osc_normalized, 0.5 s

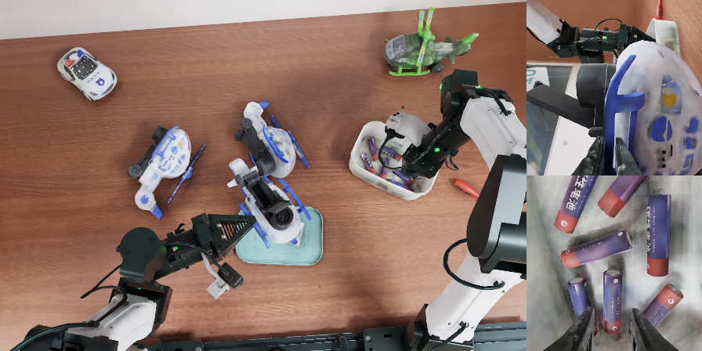R 346 -289 45, -5 22 -97, 73 -66 -18, 22. L 220 49 169, 34 -94 -5, -4 4 -100, 5. Camera 54 33 900, 32 -2 -95, -6 -100 0

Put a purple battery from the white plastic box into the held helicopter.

[0.000, 0.000, 0.000, 0.000, 0.000, 0.000, 0.53, 0.001, 0.004, -0.011, 0.005, 0.007, 0.004, 1.00]
